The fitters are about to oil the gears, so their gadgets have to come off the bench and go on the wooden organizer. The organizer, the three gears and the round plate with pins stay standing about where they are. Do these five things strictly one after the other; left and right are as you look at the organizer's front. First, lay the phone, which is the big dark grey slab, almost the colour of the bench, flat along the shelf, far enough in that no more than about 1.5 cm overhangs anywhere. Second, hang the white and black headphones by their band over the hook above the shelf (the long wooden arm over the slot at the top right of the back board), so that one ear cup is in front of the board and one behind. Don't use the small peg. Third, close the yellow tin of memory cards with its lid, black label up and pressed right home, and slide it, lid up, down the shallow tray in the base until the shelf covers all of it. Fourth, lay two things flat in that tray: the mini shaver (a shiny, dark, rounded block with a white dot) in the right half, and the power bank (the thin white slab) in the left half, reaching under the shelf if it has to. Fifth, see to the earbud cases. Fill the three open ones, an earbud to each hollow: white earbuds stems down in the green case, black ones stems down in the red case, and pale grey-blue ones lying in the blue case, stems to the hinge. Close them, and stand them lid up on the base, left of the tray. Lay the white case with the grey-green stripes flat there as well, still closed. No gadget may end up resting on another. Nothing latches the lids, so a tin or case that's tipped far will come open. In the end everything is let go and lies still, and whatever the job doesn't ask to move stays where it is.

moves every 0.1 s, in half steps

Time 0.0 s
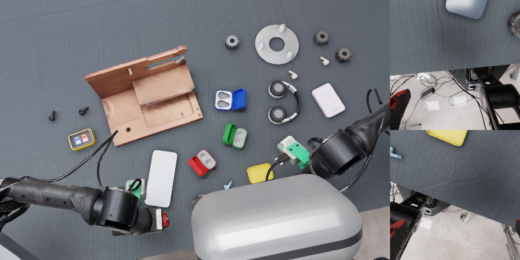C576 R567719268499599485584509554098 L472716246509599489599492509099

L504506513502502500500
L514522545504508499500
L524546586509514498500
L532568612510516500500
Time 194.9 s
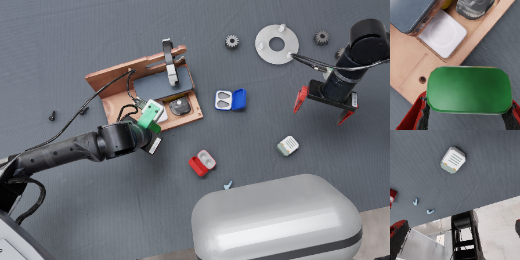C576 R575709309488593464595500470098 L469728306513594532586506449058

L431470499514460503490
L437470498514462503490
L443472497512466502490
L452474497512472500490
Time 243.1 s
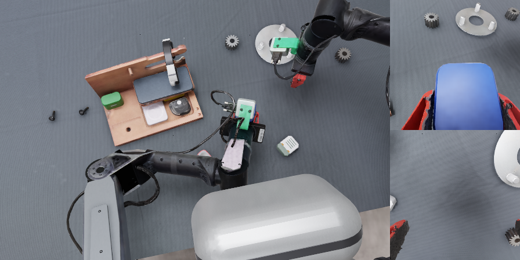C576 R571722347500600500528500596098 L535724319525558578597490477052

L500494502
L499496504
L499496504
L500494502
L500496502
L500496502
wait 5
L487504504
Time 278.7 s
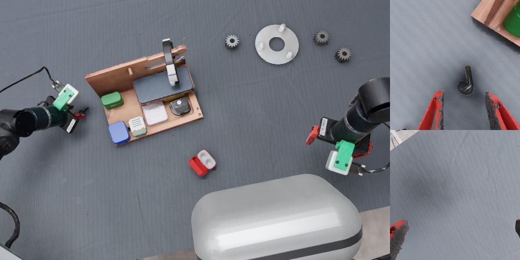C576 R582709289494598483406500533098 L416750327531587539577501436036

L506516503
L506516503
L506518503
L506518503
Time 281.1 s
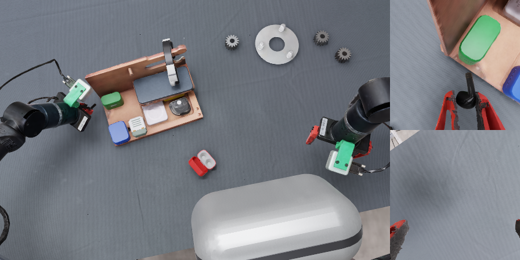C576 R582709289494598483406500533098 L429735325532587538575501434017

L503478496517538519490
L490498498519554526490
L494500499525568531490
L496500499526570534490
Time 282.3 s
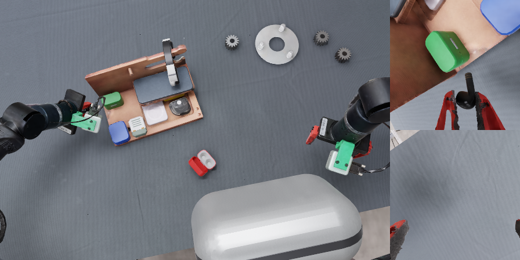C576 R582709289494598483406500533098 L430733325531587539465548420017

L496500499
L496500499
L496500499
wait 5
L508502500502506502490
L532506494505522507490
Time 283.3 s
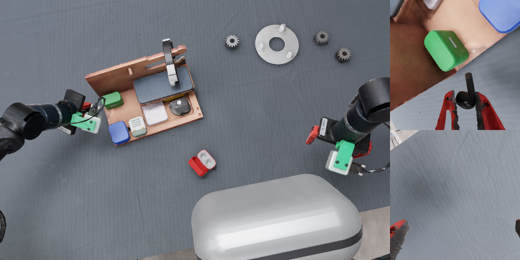C576 R582709289494598483406500533098 L429733325530587539464548420017

L565514488508542514490
L599520480512560521490
L631520474519576526490
L650516463525588527490
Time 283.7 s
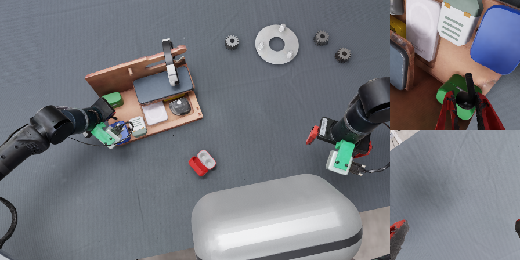C576 R582709289494598483406500533098 L448737320531588535424545454017

L659510455530594526490
L662502450534596525490
L661492445539596522490
L654484442541592518490
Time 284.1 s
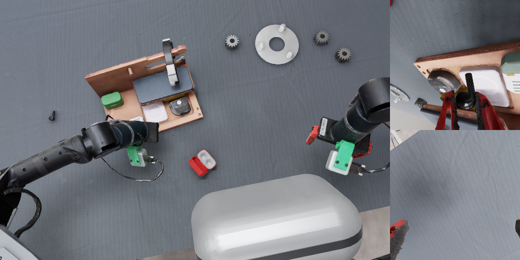C576 R582709289494598483406500533098 L477737310538586535408530525017

L640476439542582516490
L625472441539572511490
L604470447533560506490
L577476460526542505490
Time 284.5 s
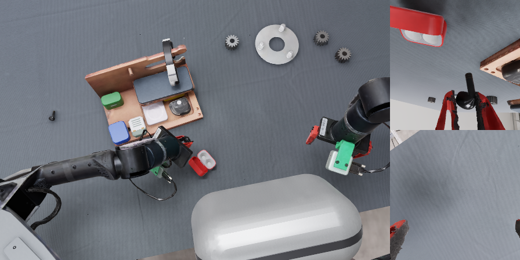C576 R582709289494598483406500533098 L499731300547580537429509570017

L548484474516524501490
L525494486506512499490
L509500496
L504500499
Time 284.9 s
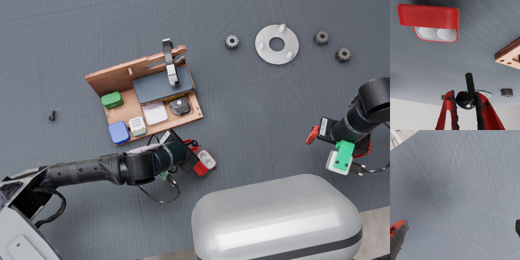C576 R582709289494598483406500533098 L503730298549579537434505575017

L504500499
L506500499
L506500499
L507500497
L502500498
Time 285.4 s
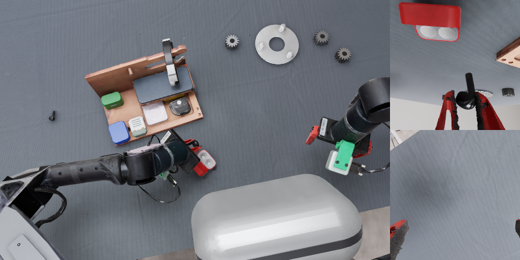C576 R582709289494598483406500533098 L503730298550579537435505576017

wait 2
L513524494
L541568479
L550580471
L535546476
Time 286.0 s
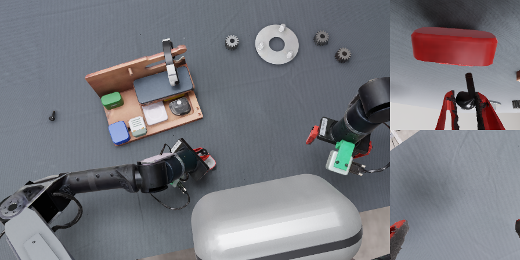C576 R582709289494598483406500533098 L510741293550579536435507576017

L509510498
L497498506
L495500505
L495500505
L495498505
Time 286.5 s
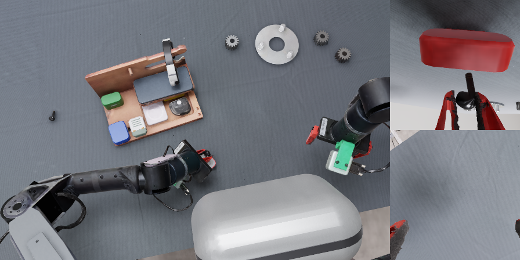C576 R582709289494598483406500533098 L511742293551578536436507576017

L495498503
L497498504
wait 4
L496508501
L492514500500498500490
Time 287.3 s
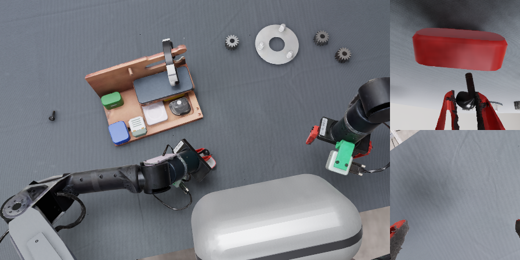C576 R582709289494598483406500533098 L510742294550578537435505576017

L492516500
L497518495498498498490
L501518496
L505520495
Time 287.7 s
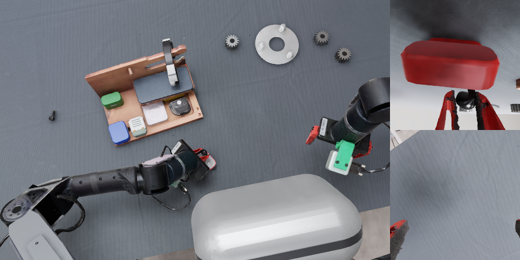C576 R582709289494598483406500533098 L509745294549578538434505575017

L505516495
L507512495
L505508495
L505504497
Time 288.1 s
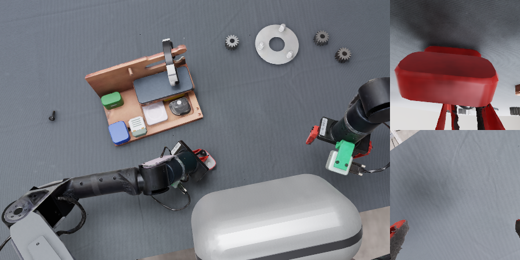C576 R582709289494598483406500533098 L509747294549579538433505574017

L505502497
L505502495
L505502495
L507502495
L505502497500502498514
L504500499500502498509
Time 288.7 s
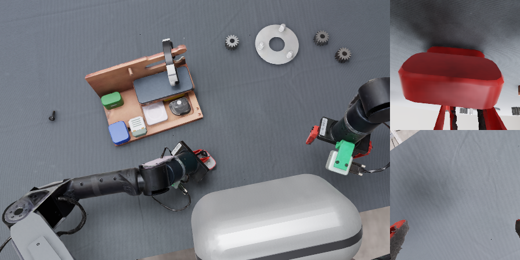C576 R582709289494598483406500533098 L509747294550578538434506575023

L500500500500500500506
L500500500
hold
hold
L494486497
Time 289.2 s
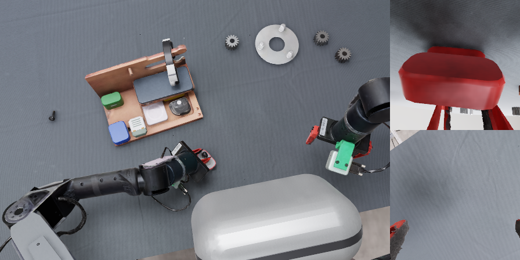C576 R582709289494598483406500533098 L509747294550578538434506575026

L487472493
L477454494500498500509
L464446497500498502509
L454434505500500502505
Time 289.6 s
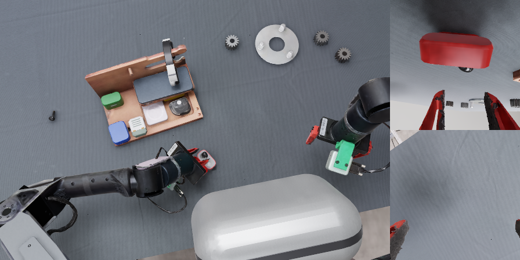C576 R582709289494598483406500533098 L506738292550578537435507575034

L445428512
L440426517
L440428515
L461456511
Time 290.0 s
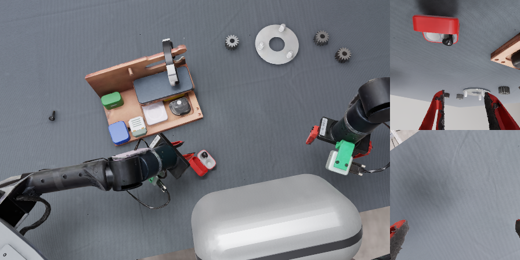C576 R582709289494598483406500533098 L497725294550579536435507575034

L482482507
hold
hold
hold
L491504506498496500500
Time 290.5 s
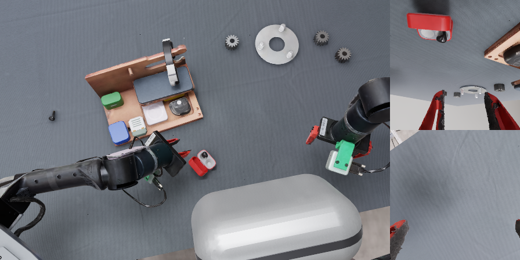C576 R582709289494598483406500533098 L495723295549578538434506575034

L464518530498488502500
L424534559495476503500
L377552580491462506500
L336562589488452508500
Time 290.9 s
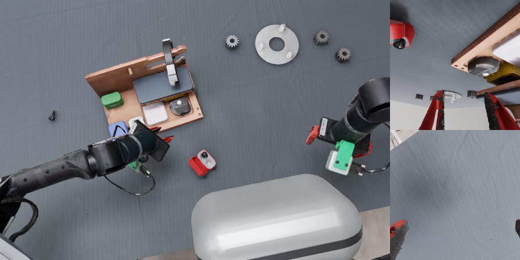C576 R582709289494598483406500533098 L483729305543580542424507564034

L302566586488446508500
L272564574490444510500
L251558554492442511500
L250548532494442509500
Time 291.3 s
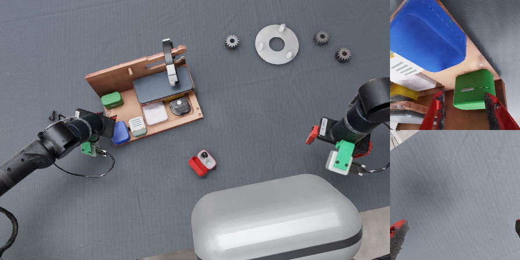C576 R582709289494598483406500533098 L441740321521585548405506532034

L260538509496446509500
L292526491496454509500
L338516483498466508500
L401508485499480504500
